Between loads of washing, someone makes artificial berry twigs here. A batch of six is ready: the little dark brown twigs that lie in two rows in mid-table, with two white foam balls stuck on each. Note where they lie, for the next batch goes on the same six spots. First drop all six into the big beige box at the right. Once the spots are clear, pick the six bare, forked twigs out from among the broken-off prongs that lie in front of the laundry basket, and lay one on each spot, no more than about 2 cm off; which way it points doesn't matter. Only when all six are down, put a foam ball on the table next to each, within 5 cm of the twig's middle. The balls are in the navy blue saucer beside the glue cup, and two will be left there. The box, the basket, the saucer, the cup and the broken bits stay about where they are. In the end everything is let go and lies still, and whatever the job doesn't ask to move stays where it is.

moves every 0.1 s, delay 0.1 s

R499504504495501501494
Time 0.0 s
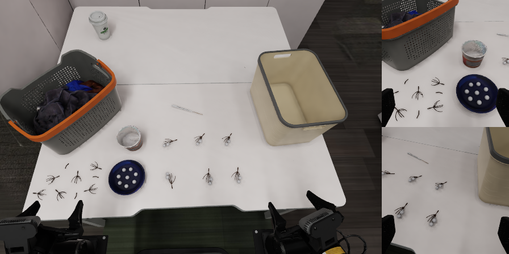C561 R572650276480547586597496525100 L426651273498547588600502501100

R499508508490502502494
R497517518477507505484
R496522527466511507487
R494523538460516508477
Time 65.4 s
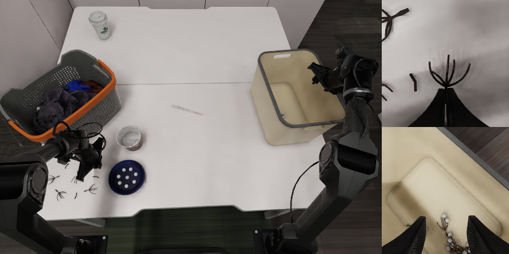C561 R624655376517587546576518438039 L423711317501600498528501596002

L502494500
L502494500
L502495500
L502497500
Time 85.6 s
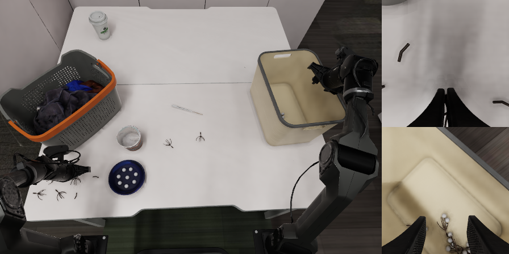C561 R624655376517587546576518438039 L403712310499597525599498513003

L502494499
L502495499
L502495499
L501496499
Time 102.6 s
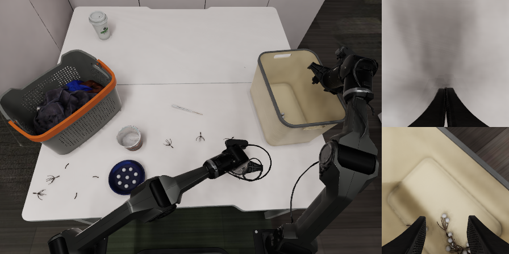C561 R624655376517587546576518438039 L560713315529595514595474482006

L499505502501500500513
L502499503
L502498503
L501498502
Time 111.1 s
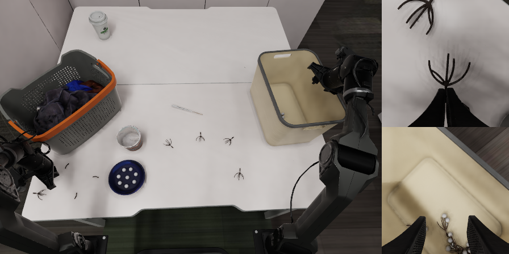C561 R624655376517587546576518438039 L385710308501600499443501582001

hold
L508498495499502500500
L515497490499504500500
L539494486499515500500
L559493483500523500500
L575493486500535500500
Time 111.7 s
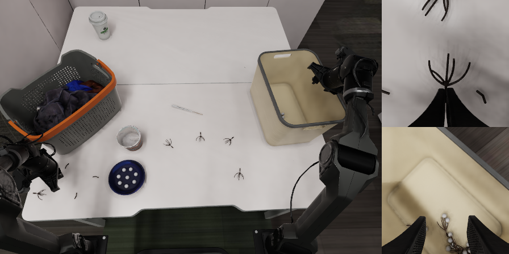C561 R624655376517587546576518438039 L393708305501600498450502587001

L580493490501542500500
L582494494502547500500
L581495496502549500500
L581496497502549500500
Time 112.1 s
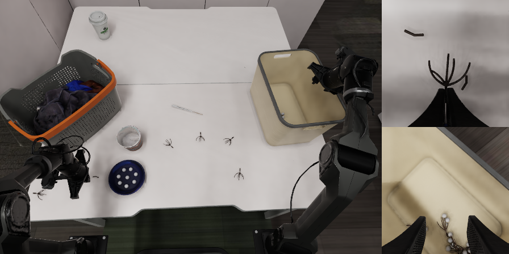C561 R624655376517587546576518438039 L421705301500600498497502600001

L581497498502550500500
L583497499502549500500
L585497501501548500500
L586500500500545500500
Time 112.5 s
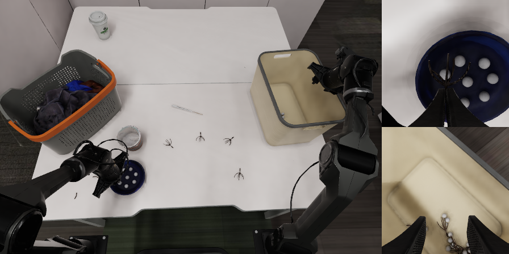C561 R624655376517587546576518438039 L449703302500600501552499585001

L585502499499542501500
L585504499499538501500
L585505499499535501500
L584507500499531501500
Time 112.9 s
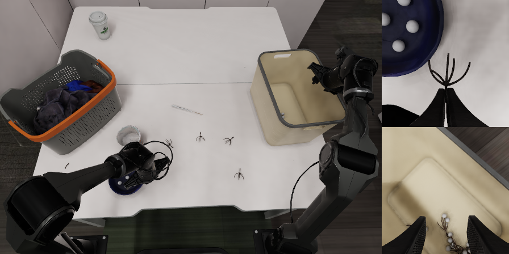C561 R624655376517587546576518438039 L479702303501600502586498552001

L584508500499528501500
L583512501499525501500
L582515501500523501500
L571520501499519501500
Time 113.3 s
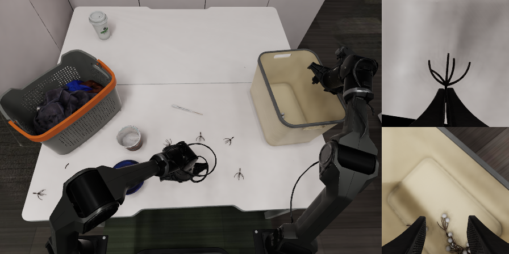C561 R624655376517587546576518438039 L508704304502600502597498522001

L561525501499515501500
L537526500499509502500
L518525500499505502500
L505520500
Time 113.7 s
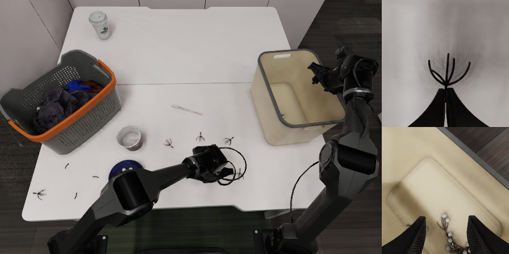C561 R624655376517587546576518438039 L527711304502600501600498507001

L501516501
L501512501
L502509502
L502507502
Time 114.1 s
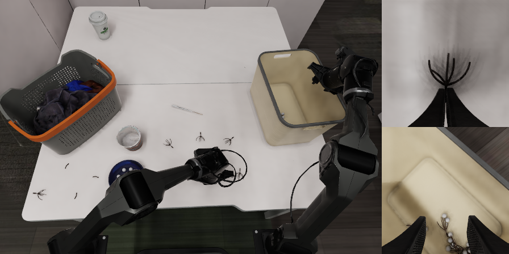C561 R624655376517587546576518438039 L527715303500600500600500507001

L502506502
L502505502501501499524
L502505502501501499524
L501504502501501499514
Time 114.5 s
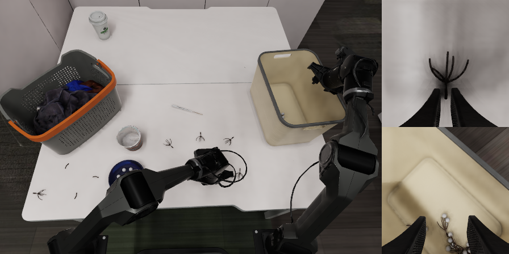C561 R624655376517587546576518438039 L528716304500600500600500506017

L500503501
L499503500
L498502499
L498501499
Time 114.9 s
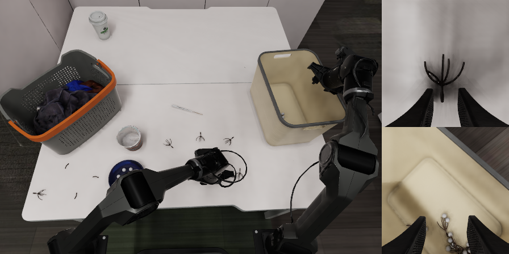C561 R624655376517587546576518438039 L528716304501600501600499506024

hold
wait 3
L500491500
L500483500
L486474499500499500500
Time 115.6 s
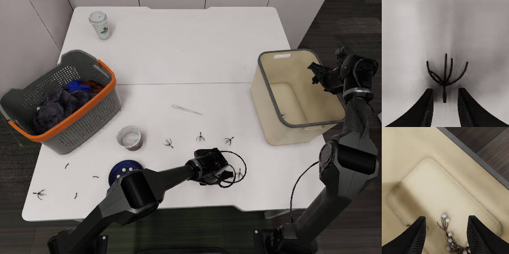C561 R624655376517587546576518438039 L528717304501600500600499506024

L473467498
L448469497500497500500
L430476498500495500500
L420484500500493500500
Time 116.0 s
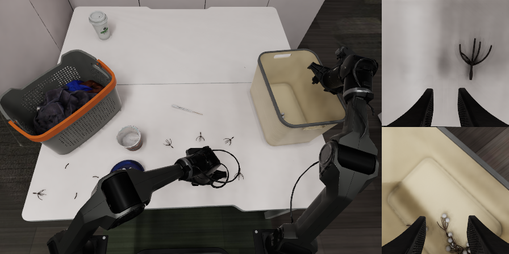C561 R624655376517587546576518438039 L517708301499600499600501506024

L419488500501493499500
L419491499501492499500
L419492499501490498500
L418494499501487499500
